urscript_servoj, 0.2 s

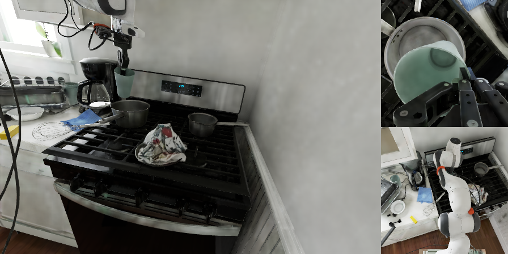R joints -10 22 15 -76 4 102 32, 692 54 292, 7 19 -98, 49 85 20, 4. Camera 132 -582 412, 83 36 -43, 45 -89 12
servoj([-0.1827, 0.3769, 0.2549, -1.3211, 0.0775, 1.7790, 0.5655])
rq_move(244)

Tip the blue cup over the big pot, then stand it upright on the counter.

servoj([-0.3016, 0.2133, 0.2702, -1.5996, 0.3406, 1.9830, 0.3777])
rq_move(254)
